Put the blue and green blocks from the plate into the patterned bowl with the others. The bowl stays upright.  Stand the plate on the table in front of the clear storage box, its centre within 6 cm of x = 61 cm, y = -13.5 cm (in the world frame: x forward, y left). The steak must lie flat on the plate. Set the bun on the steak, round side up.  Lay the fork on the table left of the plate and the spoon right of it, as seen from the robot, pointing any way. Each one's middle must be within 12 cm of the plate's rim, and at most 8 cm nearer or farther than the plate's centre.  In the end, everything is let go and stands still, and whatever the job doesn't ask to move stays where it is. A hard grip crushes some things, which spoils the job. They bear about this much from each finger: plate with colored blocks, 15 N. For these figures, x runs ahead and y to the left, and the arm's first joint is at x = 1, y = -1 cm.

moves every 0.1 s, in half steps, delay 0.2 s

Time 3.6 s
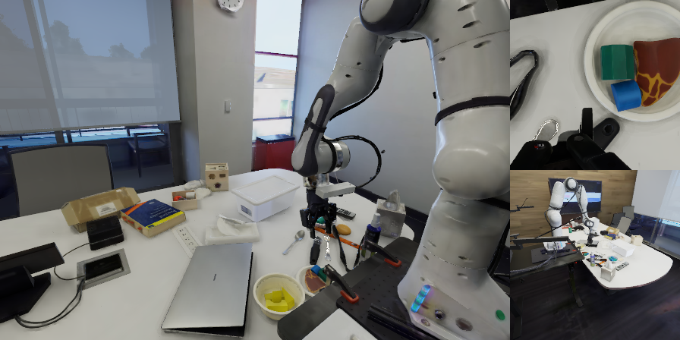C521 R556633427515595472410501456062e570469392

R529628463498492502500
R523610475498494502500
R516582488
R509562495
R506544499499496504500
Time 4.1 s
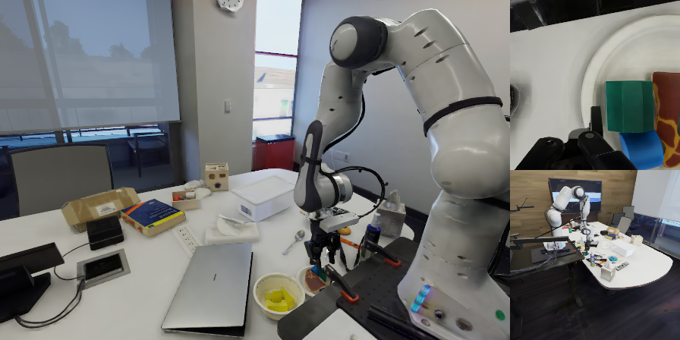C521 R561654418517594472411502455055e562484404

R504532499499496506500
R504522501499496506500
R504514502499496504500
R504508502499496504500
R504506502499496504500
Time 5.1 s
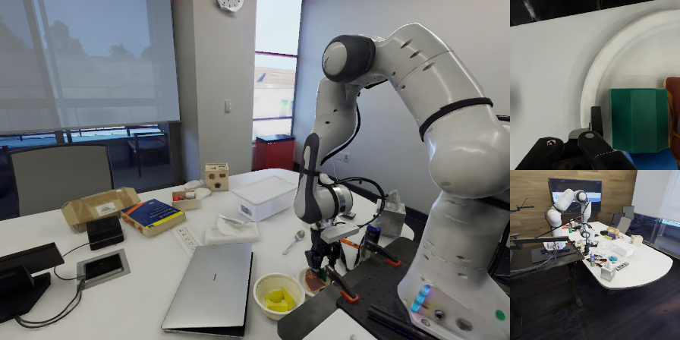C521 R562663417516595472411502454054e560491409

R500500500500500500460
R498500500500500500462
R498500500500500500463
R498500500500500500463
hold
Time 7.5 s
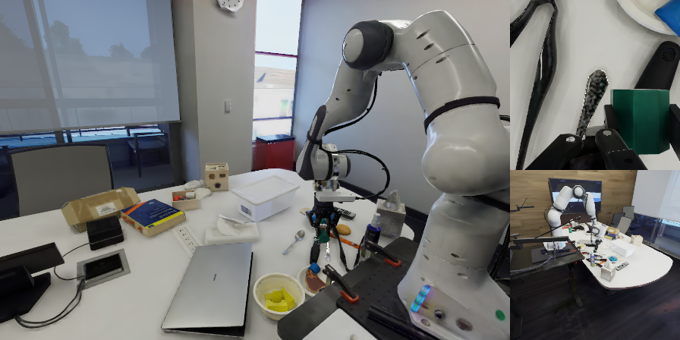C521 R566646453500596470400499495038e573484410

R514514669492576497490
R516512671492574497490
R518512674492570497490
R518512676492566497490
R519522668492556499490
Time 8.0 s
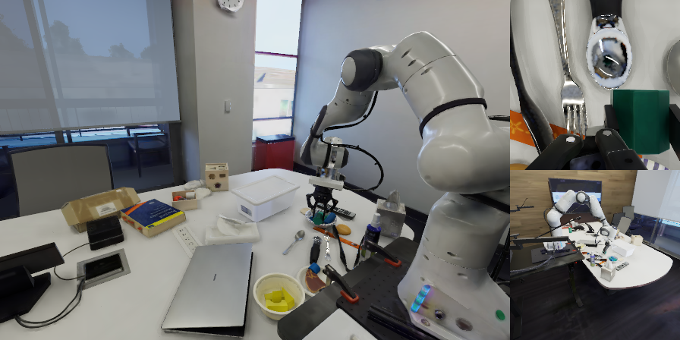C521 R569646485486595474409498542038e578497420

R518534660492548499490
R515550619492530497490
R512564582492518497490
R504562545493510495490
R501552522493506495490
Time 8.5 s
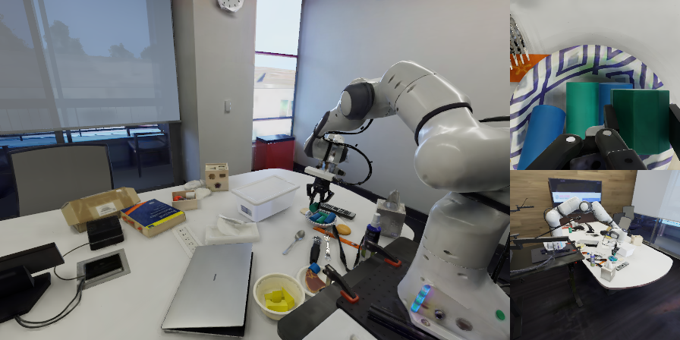C521 R572648513477595479426497567038e583515428

R500530512493504495490
R503512506494504497490
R506500503494504497490
R508498499495504495490
R508498497493504495514
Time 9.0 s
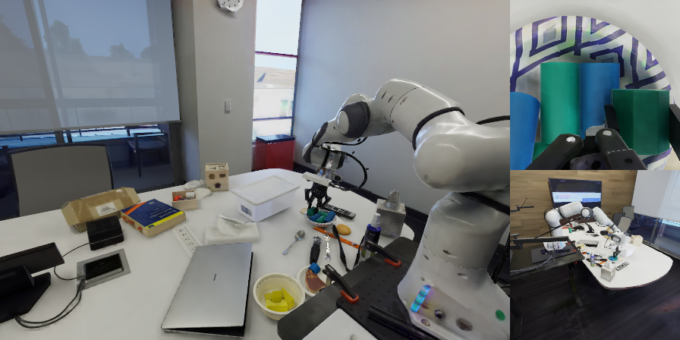C521 R571656517477595478427498568038e584527431

R506500497493504495513
R508500497495502495513
R508502499497500496506
R508500497
R506500499
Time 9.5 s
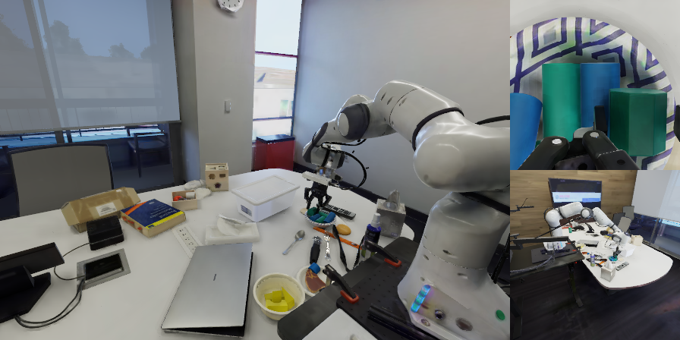C521 R571656517476594477428499570051e585528431

R504500499
R504498499
hold
hold
hold
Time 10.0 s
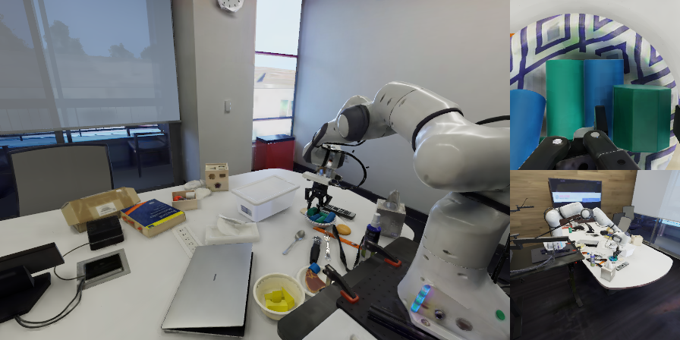C521 R572656517478595476428501570050e585529431

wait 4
R492478487
R485458476
R460452432504502499495
R437452391508504497495
R416460354513506496500
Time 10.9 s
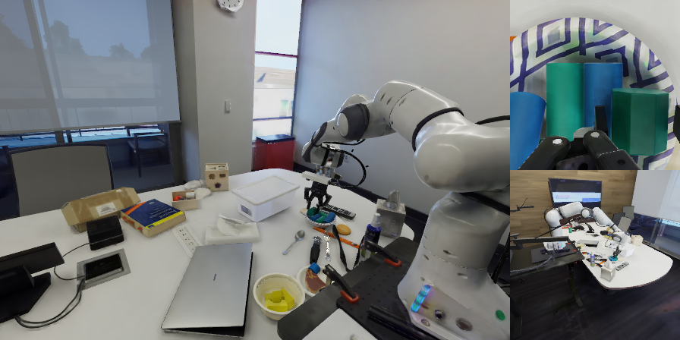C521 R571655516478595476428501569049e583526430

R404468326517508496500
R406472306519510494500
R420474296521510493500
R447472289523512491500
R469466290525512491500
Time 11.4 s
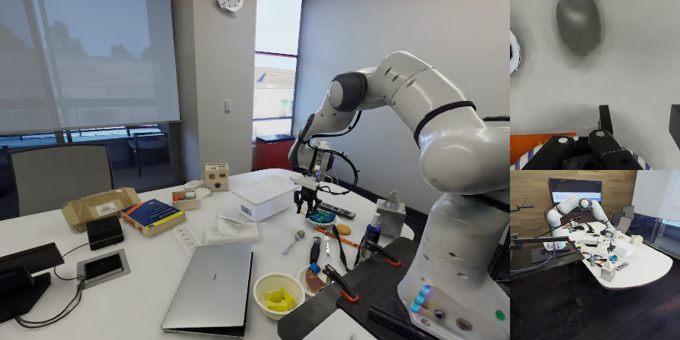C521 R553652496482597484429498570045e571506422

R503462291526512489500
R531460294526508489500
R554460299526506487500
R570460305526504487500
R578460315522502489500
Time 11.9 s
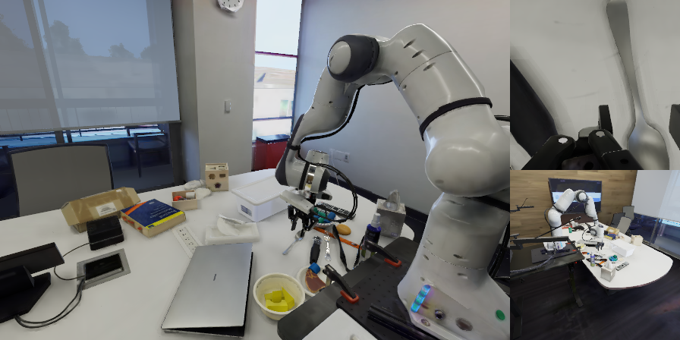C521 R544652461486599500434491575045e566491412

R583462323520502488500e631516551
R571472356515500492500e558506522
R551482384511500493500
R530482425509500495500
R519478462509498495500e449476471
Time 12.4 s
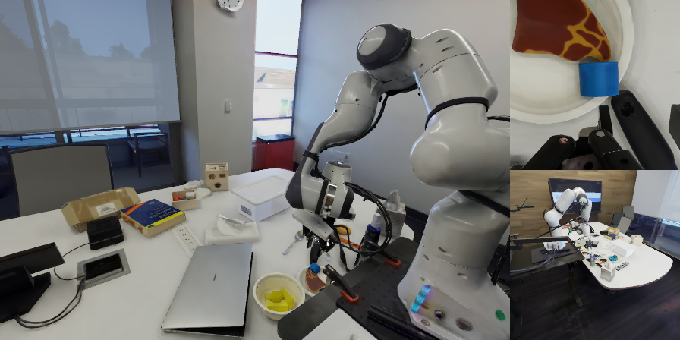C521 R553649430492599511436486576045e582490418

R513474490509498495500
R513472506509498495500
R515470508508498497500
R517472506508498497500
R516476502506498499500
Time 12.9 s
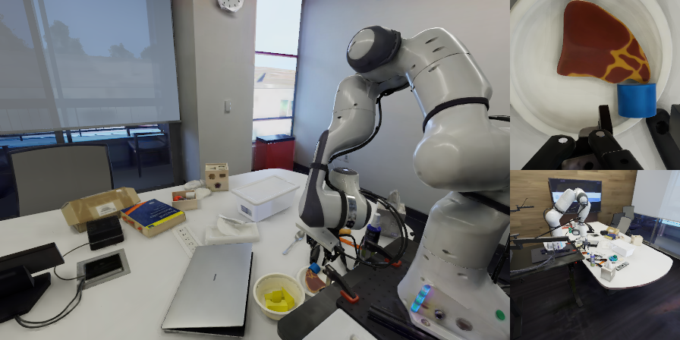C521 R554650422493599512436486576045e576490416

R510484499
R504492499
hold
hold
R498504500
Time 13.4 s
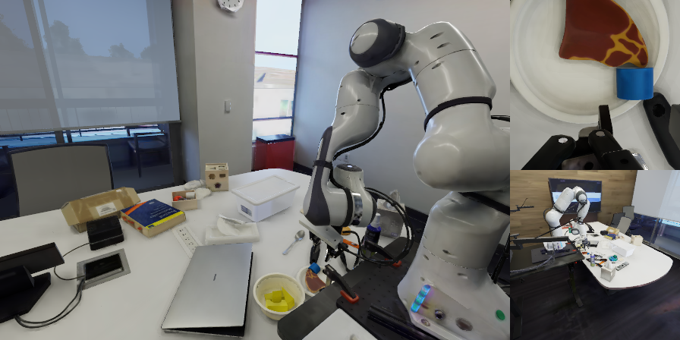C521 R557646423494599515435485575045e576487414

R498504500
R498504500
R498504500
R498504500
R498504500
R498504500
R498504500
R498504500
R498504500
R498504500
R498504502
R498502502
R498502504
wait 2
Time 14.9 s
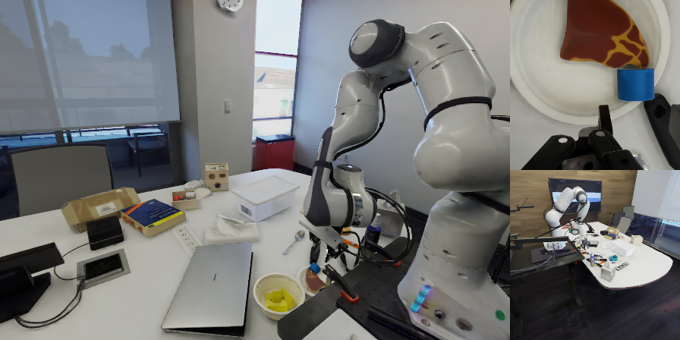C521 R557647422494599515435485575045e576487414

hold
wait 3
R497526510500494498500
R493552521500490498500
R493574525500488498500
R493588525500490500500
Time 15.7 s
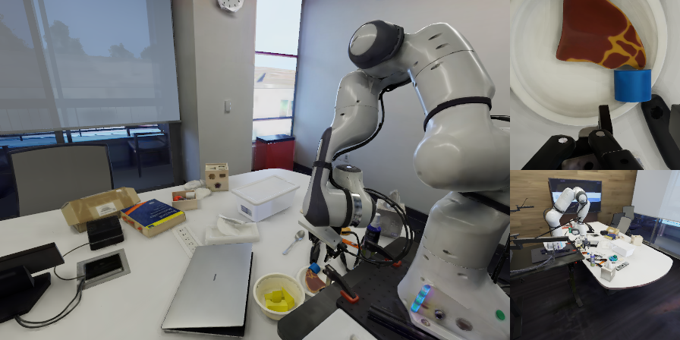C521 R556648423493599515434484574045e575489415

R496582518498494500500
R496570512
R497550510
R497536510e467534502
R497520508e472520496
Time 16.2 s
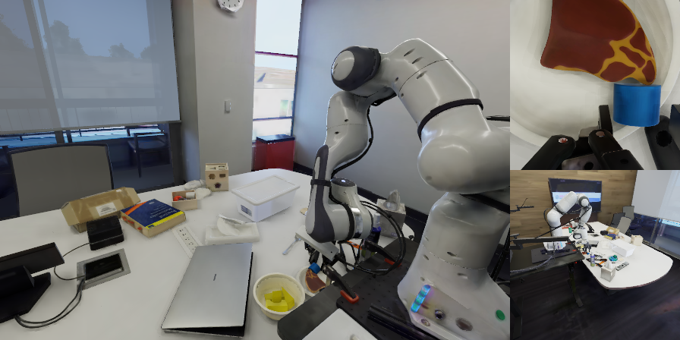C521 R555659426493599514431485570045e569499419

R499510504
R500504502
hold
hold
hold
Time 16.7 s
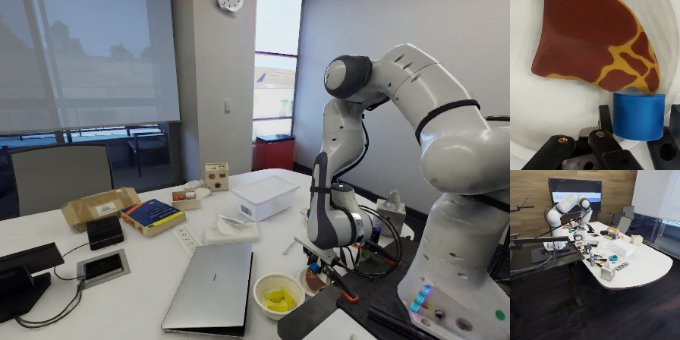C521 R554664427493599514430485570045e565503419

R502500500500500500460
R500500500500500500460
R500500498500500500460
R498500498500500500466
R498500498500500500466
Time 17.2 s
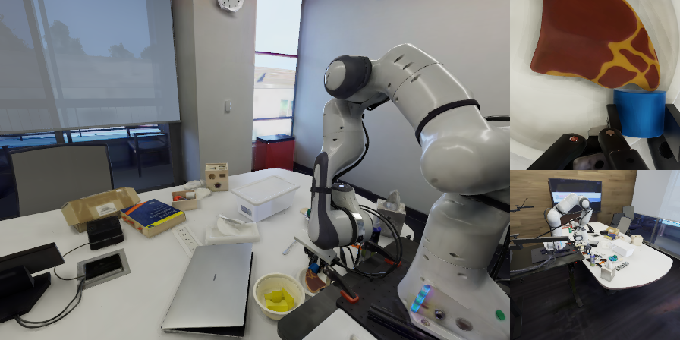C521 R554664428493599514431485570034e565503419

R500500498500500500466
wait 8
R500474500
R500446500
R510410532497482496490
R518378561493464493490
R534388599489440489490
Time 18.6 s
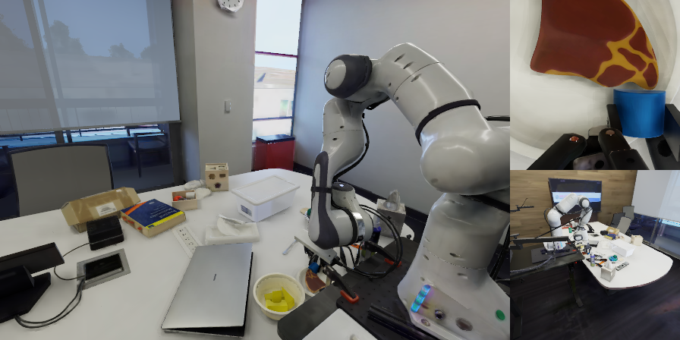C521 R554662428492599515430484570034e566501418

R548406625486426486490
R556436630484420484490
R559464633484416484490
R554482630484414484490
R548492625482414484490
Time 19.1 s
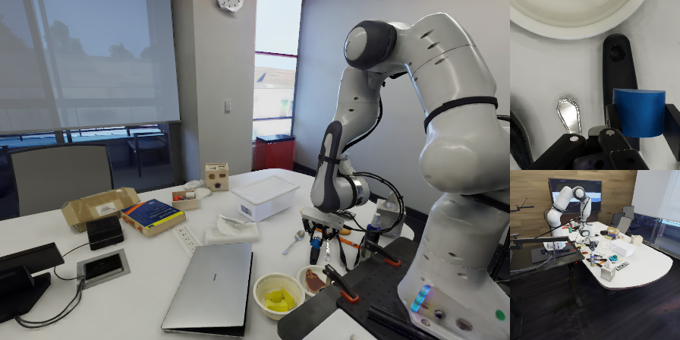C521 R559649447495600507408493540034e575484411

R544496625482412484490
R538500626482412486490
R536506630481412488490
R537508632481414488490
R540510642481414488490
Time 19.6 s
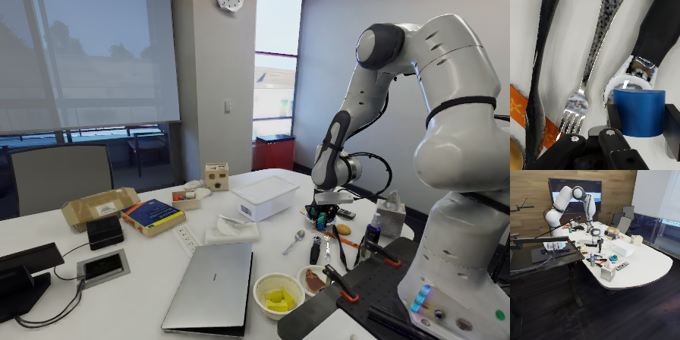C521 R568646469505600498401505487034e584485414

R543510651479414487490
R544518659481420488490
R543528665483426490490
R533548631487450494490
R522564594490470497490
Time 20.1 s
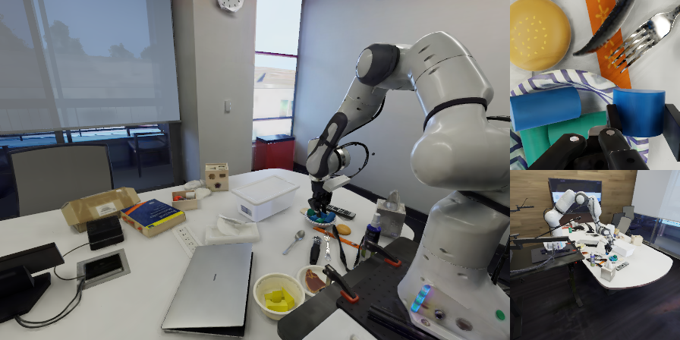C521 R575646491516598494419510442034e588494421

R511562554492484501490
R506552531494490501490
R503528521494494501490
R504508519496496501490
R504494517496496501490
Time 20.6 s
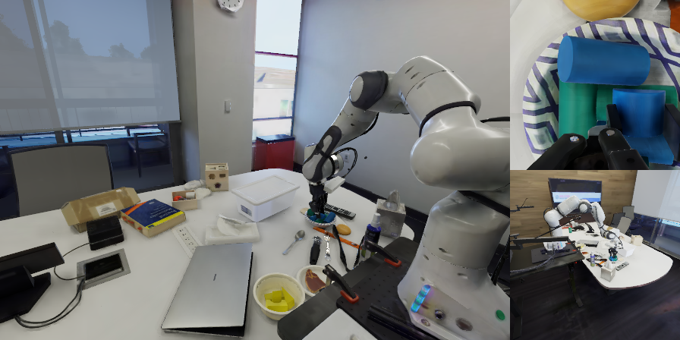C521 R579657506521598495433510426034e589510428

R505492511496496501490
R505492507494496501514
R505492507494496501514
R503494506496498501514
R501496504498498502508
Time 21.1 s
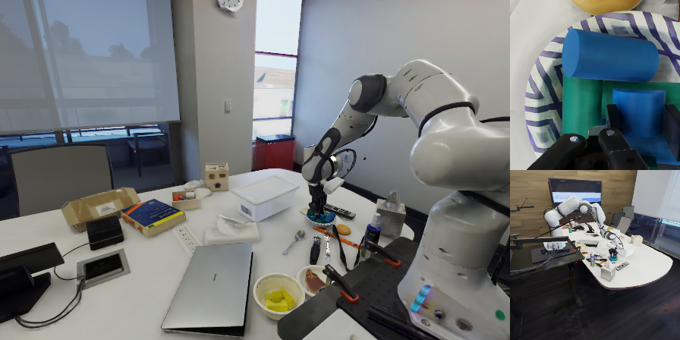C521 R579657508521598494434510425037e589513429

hold
hold
hold
hold
hold
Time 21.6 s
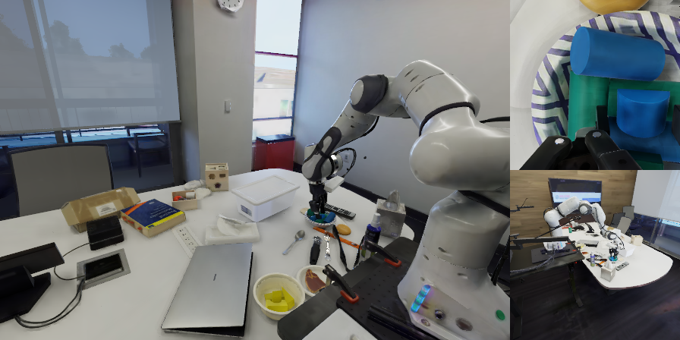C521 R579657509521598493435509424048e590513429

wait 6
R498472498
R497444496
R474426468502526502480
R450416437501550504480
R435432409501572506483
R431450396501582504492
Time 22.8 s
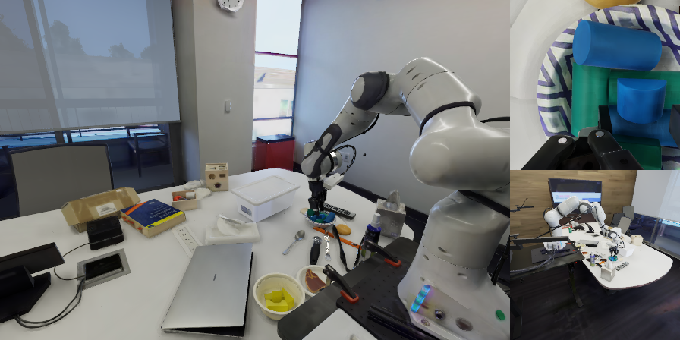C521 R577652509520598494431509428040e590510428

R435468395503588504500
R440478401505590505500
R447486410507592505500
R452488417509594505500
R454490419509594505500
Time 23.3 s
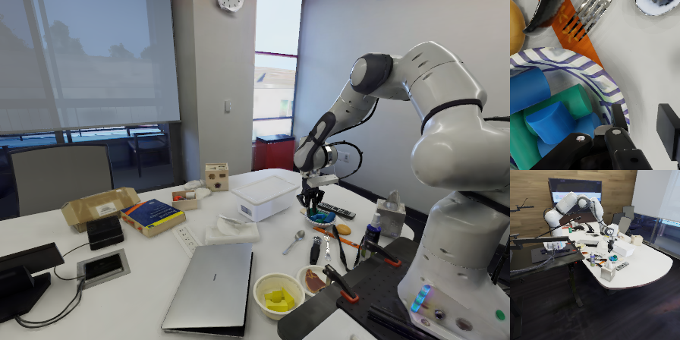C521 R563647495511598486405507469028e586500424

R454490421510594503500
R448494417510594503500
R443496412510594503500
R448500417510580503500
R458500422508566501500
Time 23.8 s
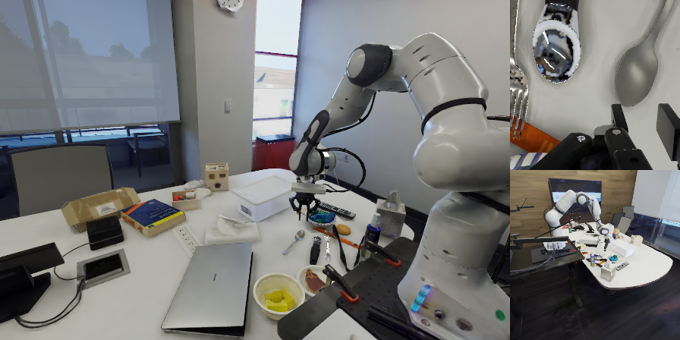C521 R551648482500599486403503525028e581495420

R481494447506544499500
R500488470506528499500
R511482489506518499500
R517480496506514499500
R516482498504512499500
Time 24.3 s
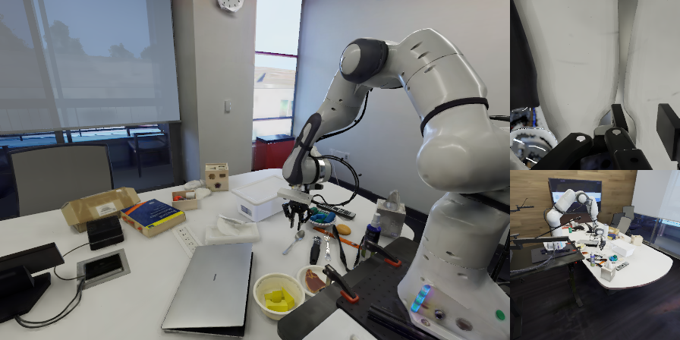C521 R542651471495599489415502552028e575493417

R513484496504510501500
R509486493504506501500
R505490493e489488489
R501494494
hold
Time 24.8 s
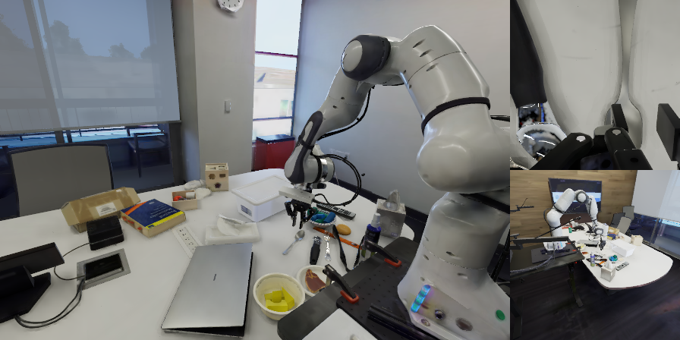C521 R544649471495599491417501556028e575491416

hold
R501504504
R503504504
R503504504
R499504504
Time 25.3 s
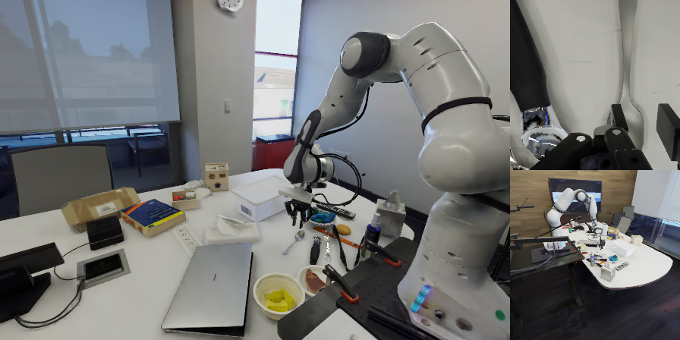C521 R544648470495600492418501557028e573489415

R498504502
R498504502
R498504502
R498504502
R498504502
R498504502
R498504502
R498504502
R498504502
R498504504
R498502504
R498502504
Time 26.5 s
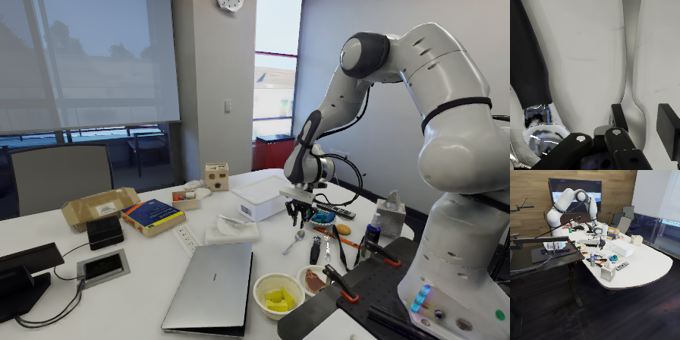C521 R545648470495600492418501557028e574490415

hold
hold
hold
hold
hold
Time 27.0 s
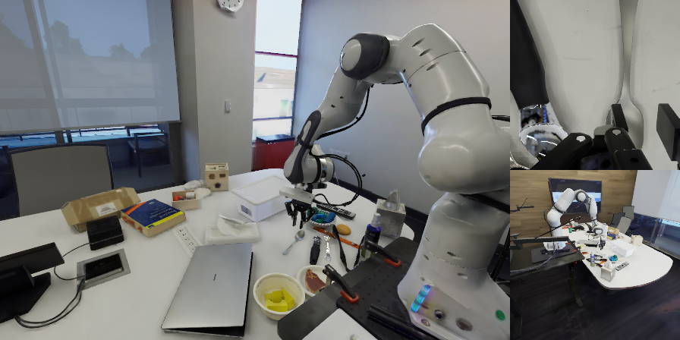C521 R545649471495600492418500557028e574491416

R495526491
R490552485
R488574484
R488588486
R491578493
R492566499
R492546503
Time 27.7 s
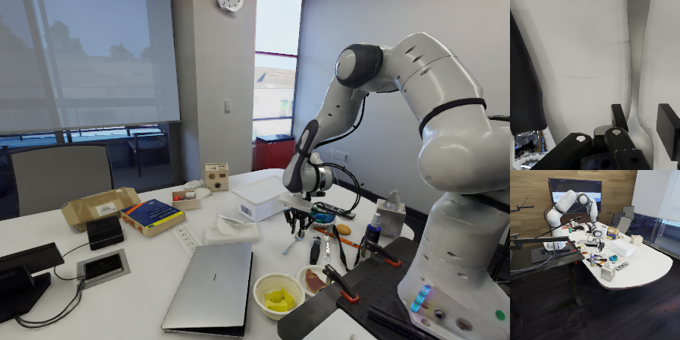C521 R543658468494599491417500556028e572496418

R491530505
R493516505
R495508505
R496502503
R496500503
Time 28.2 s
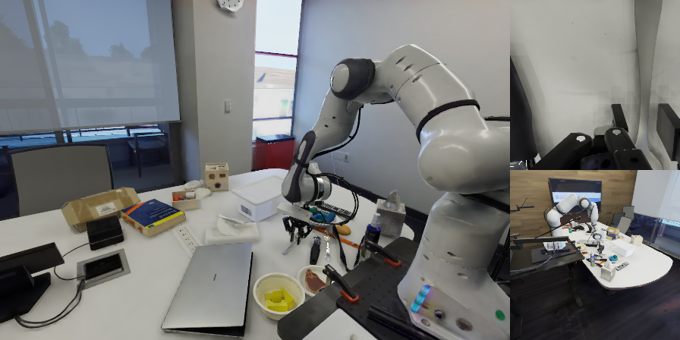C521 R543666467494599491418500557028e571503421

hold
hold
R498500500500500498472
R500502500500500498472
R504502501500500498476
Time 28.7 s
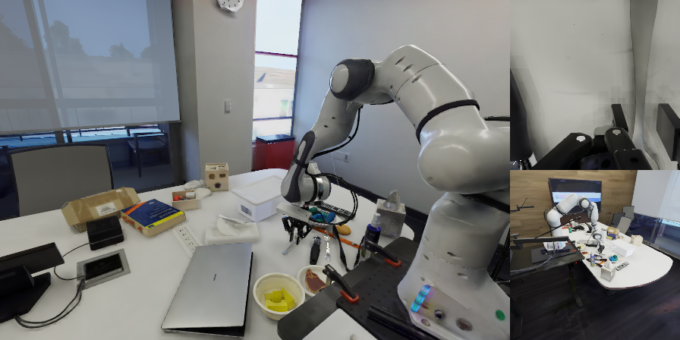C521 R542666468494599491417500556026e571504421

R506502501500502498484
R504500501500502498492
R504500501500502498492
R504500501500502498492
hold
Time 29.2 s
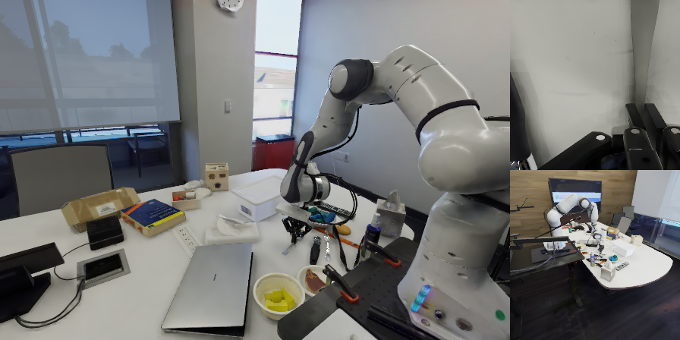C521 R542666468494599491417500556008e570504421

hold
hold
hold
hold
hold
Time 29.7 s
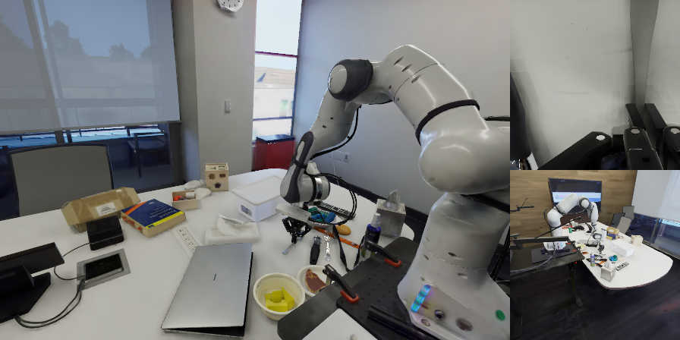C521 R542666468495600492418501557008e570503421

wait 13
R504484515500496500492
R508466533
R515444558500470500492
R516424579498446500492
R517418589498428502492
R519422589496420501492
R519442587496416501492
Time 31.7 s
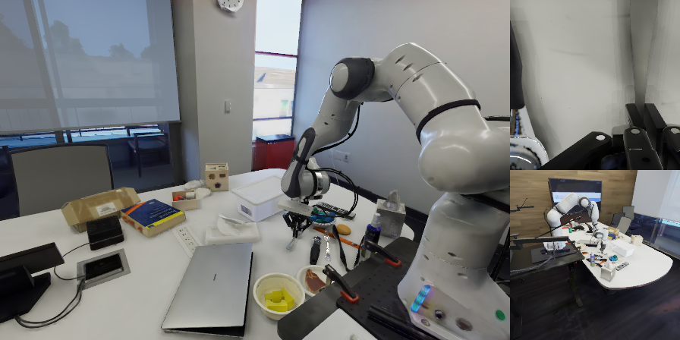C521 R544661475497600492411501545008e571502421

R516458583496414503492
R513484584496414503492
R512504590498414504492
R511534588498420504492
R509554584498426504492
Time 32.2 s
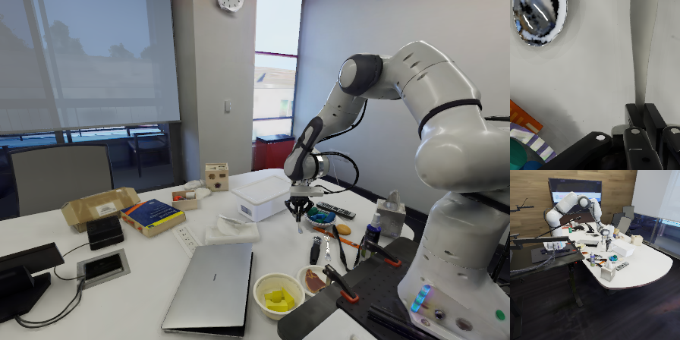C521 R549652490503600491400502495008e578502423

R503560571498448504492
R500556561498466504492
R498542548498480504492
R497528542499486504492
R495516536499490504492
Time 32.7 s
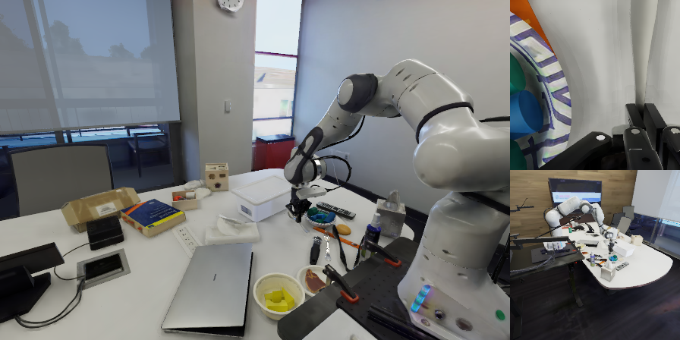C521 R551661500506599491408502461008e580513427

R498508530500494502492
R499502526
R497498522
R498494518
R498494516498494504492
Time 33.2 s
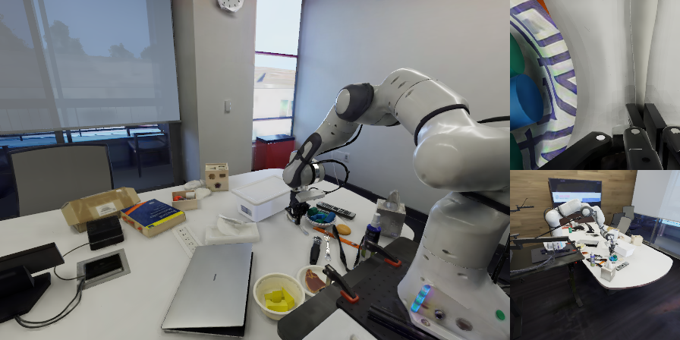C521 R551665503506599491409502459008e580519429

R498492514498494504514
R498492514499494504514
R500494512500496502513
R501498508500498502505
hold
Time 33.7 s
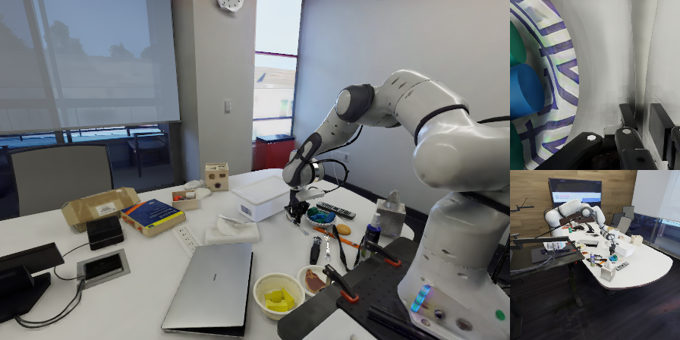C521 R551665504505599491410501457020e581520429

hold
hold
hold
hold
hold
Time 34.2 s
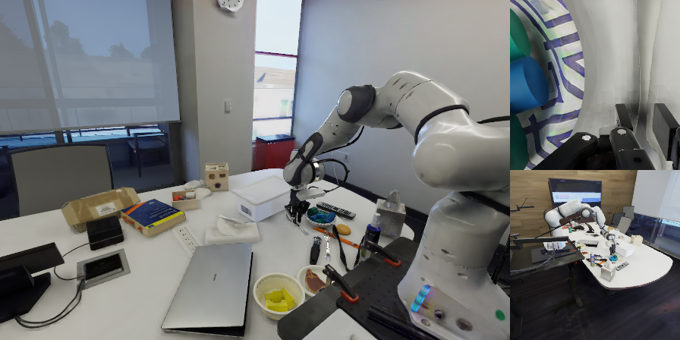C521 R551665505505599491410500456022e582520429

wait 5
R502478484
R504458466
R512434423497496496540
R517414383493494493540
R522418344486488486540
R528430316480484481540
R532450298475478475540
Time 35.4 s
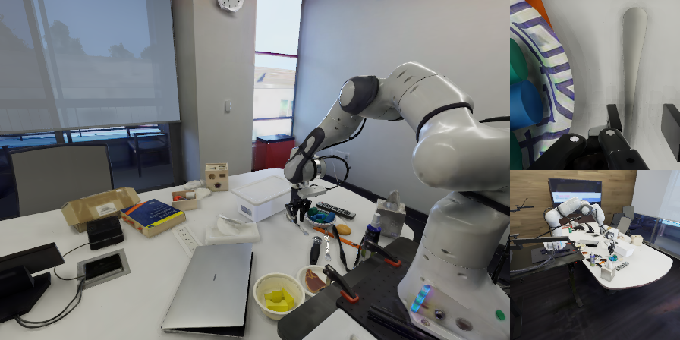C521 R552659498507599488412500453039e581513428

R537462291472474470536
R541470296470472466528
R542472302468472464519
R543472308468470464510
R542472314468470464500
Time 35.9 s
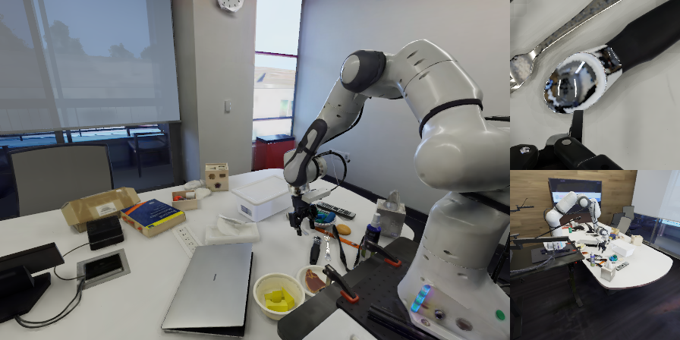C521 R555655464525593473422503438082e577499421

R542472318470470466500
R541474322472472468500e437474456
R539474326476474471500e441474456
R536474329479476473500
R532474361486484480500
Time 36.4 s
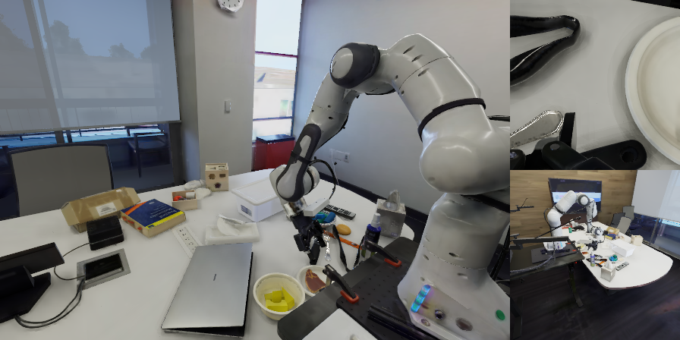C521 R560654429550577461437501422088e567496416

R528476391492490485500
R522476436497496492500
R518478468
R514478488
R511478495
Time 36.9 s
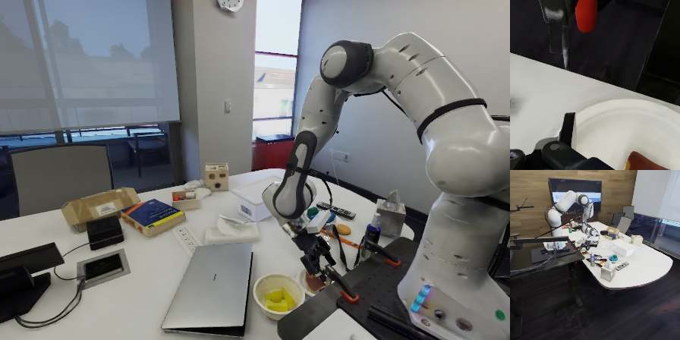C521 R563653407562567459446498416088e559496412

R509478495
R511480493
R509482493
R507488495
R504494499
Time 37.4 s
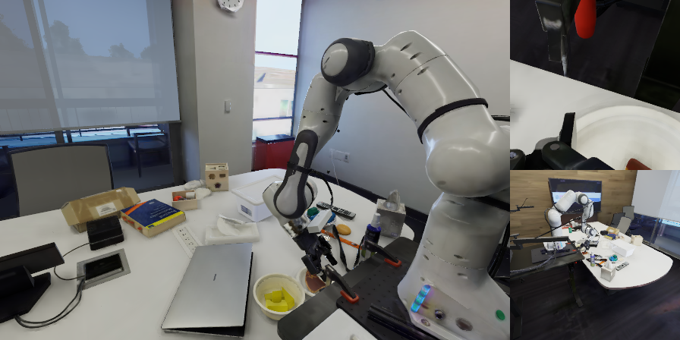C521 R564652406562567459446499416088e559495411

hold
hold
R498506500
R498506500
R498506500
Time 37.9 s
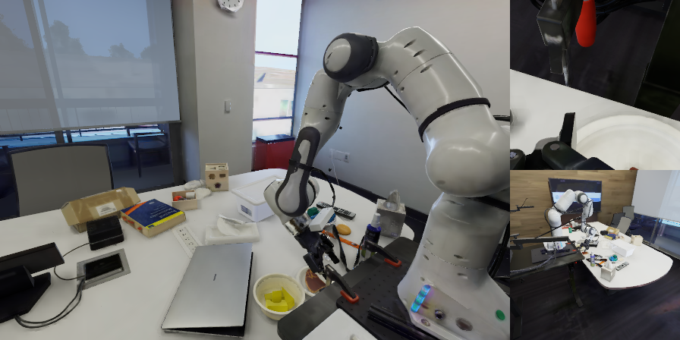C521 R565650406562567460445500416088e560493410

R498506500
R498506500
R498506500
R498506500
R498506500
R498506500
R498506500
R498506500
R498504502
R498502502
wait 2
R509518495
R522536489
R535556480
R548570472
